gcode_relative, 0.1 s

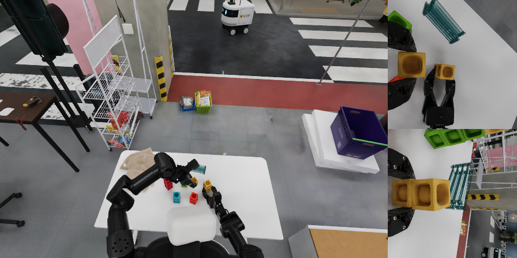R 526 -87 21, 85 36 -38, 39 -92 0, 44. L 489 9 178, 27 -41 -87, -84 -55 -1, 44. Camera -74 -26 1335, 66 4 -75, 8 -100 1

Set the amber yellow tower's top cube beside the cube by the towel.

T1 G91 G1 X0.0 Y0.0 Z0.0 A0.0 B0.0 C0.0 S37.1
T2 G91 G1 X-7.9 Y26.8 Z1.3 A0.2 B-0.4 C3.7 S20.1
